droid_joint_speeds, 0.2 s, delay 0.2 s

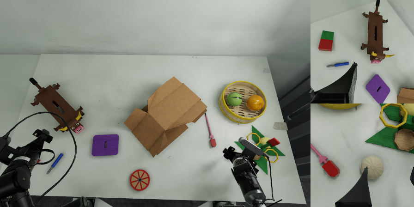R joints -1 65 -24 -34 34 59, 220 -371 78, 40 -32 -86, -58 -81 3, 68. L joints 27 48 -63 1 66 -31, 203 398 300, 60 32 -74, 73 -60 33, 100. Camera 62 -21 943, 42 2 -91, 2 -100 -2

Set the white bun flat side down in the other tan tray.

[0.05, 0.01, 0.07, -0.11, -0.07, 0.12, 0.32, 0.00, 0.00, 0.00, 0.00, 0.00, 0.00, 0.00]
